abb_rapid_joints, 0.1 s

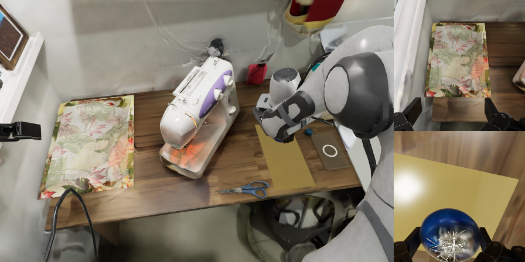R joints -3 26 -4 -129 -30 156 -82, 541 -400 20, 4 -23 -97, 98 19 0, 81. L joints 5 -63 6 -161 2 127 6, 353 365 404, 49 0 -87, 2 -100 1, 88. Camera -7 2 867, 58 -6 -81, -12 -99 -1
T_ROB_R: MoveAbsJ [-3.3,26.5,-4.4,-128.6,-29.9,156.5,-81.8], vmax, fine, tool0;
T_ROB_R: g_MoveTo 80.7;
T_ROB_L: MoveAbsJ [5.3,-63.4,6.1,-161.4,1.7,127.0,6.5], vmax, fine, tool0;
T_ROB_L: g_MoveTo 88.4;

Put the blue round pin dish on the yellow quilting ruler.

T_ROB_R: MoveAbsJ [-3.5,27.7,-4.1,-126.8,-29.7,156.1,-82.6], vmax, fine, tool0;
T_ROB_R: g_MoveTo 40.6;
